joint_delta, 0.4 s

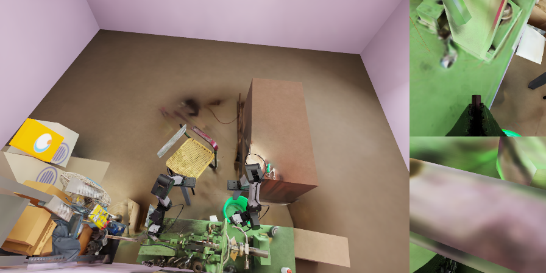R joints -22 115 29 59 -13 -5, 406 -357 16, 89 -13 -45, -15 -99 0, 32. L joints 11 89 34 -19 45 68, 273 158 36, 31 -67 -67, -90 -43 1, 7. Camera 468 -17 1470, -52 -4 -85, -7 100 0

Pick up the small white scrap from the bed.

R503499508483504502499 L500501501504516500496
